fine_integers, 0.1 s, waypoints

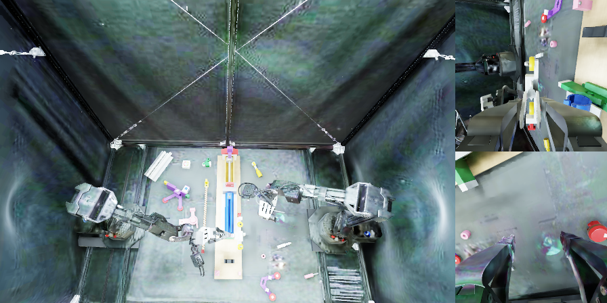R 67 -164 113, -15 9 -99, 93 -32 -17, 51. L -53 0 155, 0 -91 -42, 0 42 -91, 21. Camera -208 17 1216, 45 -1 -89, 2 -100 2
6708,-16350,11331,-24341,-17247,1038,5058,-5252,42,15485,-21,26416,-16935,2135

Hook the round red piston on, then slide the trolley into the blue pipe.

8542,-18160,9952,-26414,-14035,2356,5134,-5214,83,15482,-78,26357,-16912,0
